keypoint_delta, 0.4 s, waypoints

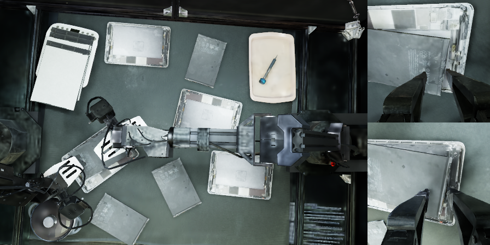R -153 807 -3, -31 95 -3, 75 26 61, 23. L -274 808 -75, 17 98 14, -79 22 -57, 25. Camera 840, 6 100 7, 100 -6 0

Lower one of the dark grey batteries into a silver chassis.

R489487500498498502490497497 L508498495507499501500500496
